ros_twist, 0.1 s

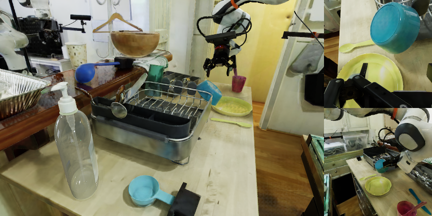R 498 -263 142, -7 77 -64, 97 -10 -23, 84. Camera 392 585 378, 37 -81 -45, -91 -42 2

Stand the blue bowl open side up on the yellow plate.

twist: {linear: {x: 0.017, y: 0.030, z: -0.034}, angular: {x: 0.40, y: 0.51, z: -0.28}}
gripper: {position: 0.084}
